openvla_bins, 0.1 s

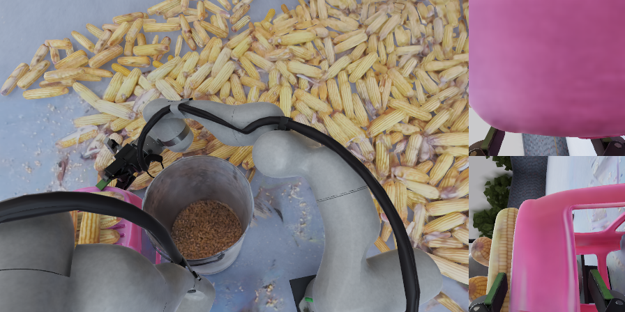R -395 114 888, -57 72 -38, -7 42 90, 85. L -370 330 764, -89 -38 26, -3 62 79, 86. Camera 1099, 0 -50 -86

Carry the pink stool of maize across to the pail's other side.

131 124 130 128 128 128 255 133 130 126 128 128 128 255
